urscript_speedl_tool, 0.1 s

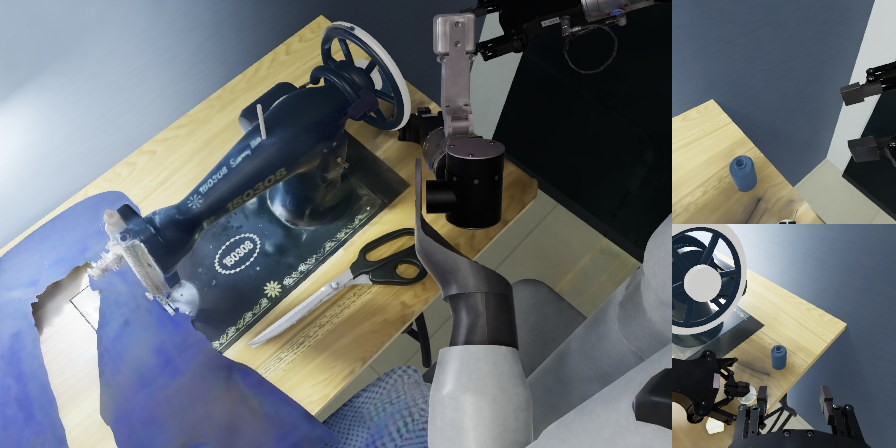R 177 670 615, -88 47 6, 7 -1 100, 51. L 119 760 548, -8 61 79, 100 0 10, 1. Camera 783, 0 89 45, 100 0 0

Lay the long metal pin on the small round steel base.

speedl(in_tool([0.000, 0.000, 0.000, 0.00, 0.00, 0.00]), a=5) # right
rq_move(67) # right
speedl(in_tool([-0.002, -0.004, 0.007, 0.00, 0.00, 0.00]), a=5) # left
rq_move(255) # left
